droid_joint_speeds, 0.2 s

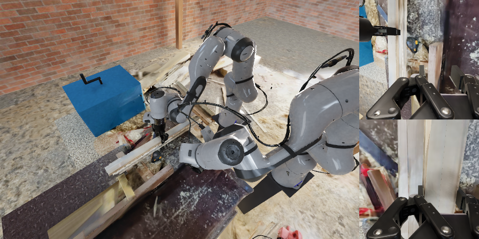R joints -7 12 0 -131 9 148 -26, 549 -297 117, 9 8 -99, -19 98 6, 54. L joints -15 1 -5 -120 -35 131 -9, 543 -26 306, 8 -49 -87, -14 85 -50, 49. Camera 736 248 967, -34 -56 -76, -86 51 0

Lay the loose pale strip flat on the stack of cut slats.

[0.03, 0.01, -0.04, -0.02, -0.10, 0.04, 0.07, 0.84, 0.01, 0.00, -0.01, 0.00, 0.00, 0.00, 0.00, 0.45]
